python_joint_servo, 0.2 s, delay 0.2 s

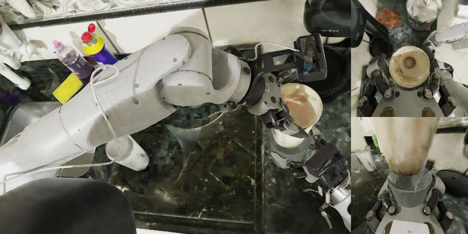R joints 52 19 -67 -117 -32 -25 -22, 406 -255 125, 70 71 9, 71 -71 0, 98. L joints 131 100 -162 -55 -47 -25 -47, 400 -268 317, 6 -71 -71, -100 -10 0, 103. Camera 148 -212 844, 38 31 -87, 12 -95 -28
right.servo_j([0.901, 0.329, -1.167, -2.045, -0.558, -0.429, -0.381])
right.gripper.move(0.098)
left.servo_j([2.294, 1.748, -2.825, -0.967, -0.816, -0.433, -0.827])
left.gripper.move(0.103)

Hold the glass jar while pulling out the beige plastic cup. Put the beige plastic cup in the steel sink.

right.gripper.move(0.078)
left.servo_j([2.147, 1.476, -2.702, -1.290, -0.873, -0.352, -0.744])
left.gripper.move(0.086)
